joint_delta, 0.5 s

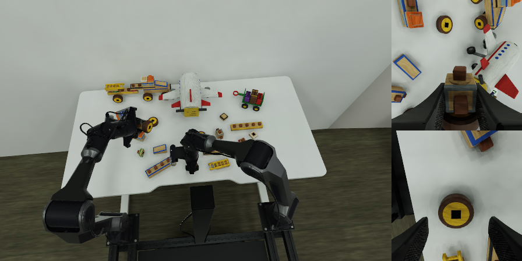R joints 53 119 -83 -1 58 -35, 239 18 58, 2 1 -100, 100 -3 2, 69. L joints -6 76 -55 -28 37 -54, 346 210 225, 57 -36 -74, 68 -29 67, 31. Camera -145 19 1007, 50 -3 -87, -7 -100 -1

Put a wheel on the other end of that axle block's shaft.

R493500503506510491501 L500500500500501500469
